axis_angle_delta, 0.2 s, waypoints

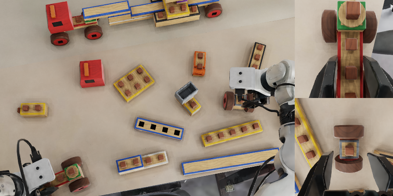R 333 -258 73, 4 26 -97, 98 -18 -1, 46. L 170 234 62, 15 -49 -86, -95 -31 1, 31. Camera 70 17 929, 31 -3 -95, -10 -100 0

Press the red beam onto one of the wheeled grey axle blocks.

right position: 0.0 0.0 0.0; rotation: 0.09 0.96 0.27 0.4; gripper: 4.7
left position: 0.2 -0.5 2.4; rotation: -0.54 -0.36 -0.76 2.2; gripper: 0.0
